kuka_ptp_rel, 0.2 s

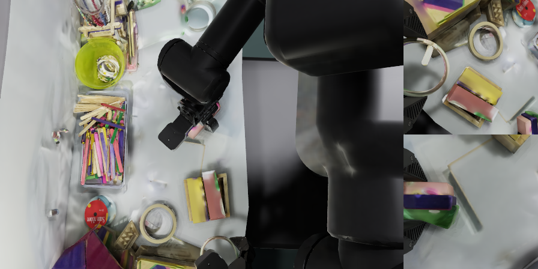R joints -8 -13 55 -85 -24 74 -10, 191 -57 17, 0 0 -100, 79 -61 0, 60. L joints 54 43 0 -119 3 33 -20, 125 285 107, 24 -24 -94, -71 -70 0, 86. Camera 171 161 1131, 1 -15 -99, -100 -5 0

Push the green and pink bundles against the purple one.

R: PTP_REL {A1 0.06, A2 -0.02, A3 0.00, A4 -0.09, A5 0.01, A6 0.01, A7 -0.07}
R: GRIP(70.1)
L: PTP_REL {A1 -1.48, A2 -0.65, A3 -1.93, A4 -1.19, A5 -0.69, A6 2.46, A7 0.76}
L: GRIP(71.8)
